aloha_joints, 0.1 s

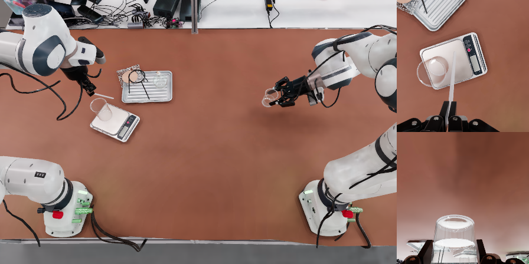R joints 2 8 -1 -144 69 123 34, 424 -344 131, -3 78 -62, -100 -4 0, 55. L joints -7 -34 -14 -146 -8 112 29, 337 393 309, -1 0 -100, -69 -73 1, 5. Camera -212 -13 1105, 43 0 -90, 0 -100 0
[-0.123, -0.594, -0.241, -2.554, -0.140, 1.960, 0.500, 0.06, 0.034, 0.141, -0.012, -2.507, 1.203, 2.139, 0.591, 0.61]

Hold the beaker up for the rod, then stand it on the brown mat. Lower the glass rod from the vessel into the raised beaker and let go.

[-0.126, -0.504, -0.334, -2.462, -0.160, 1.948, 0.324, 0.00, 0.106, 0.115, 0.053, -2.519, 1.290, 2.234, 0.656, 0.17]
